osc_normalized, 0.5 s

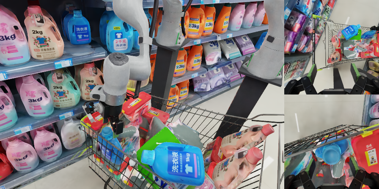R 667 -180 837, 11 -6 -99, -35 -93 1, 88. L 349 342 1405, 48 0 -88, 2 -100 2, 88. Camera 1058 193 1454, -68 -40 -61, -56 83 8

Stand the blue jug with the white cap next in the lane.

[0.009, -0.005, -0.065, 0.000, 0.000, 0.000, -1.00, 0.000, 0.000, 0.000, 0.000, 0.000, 0.000, -1.00]
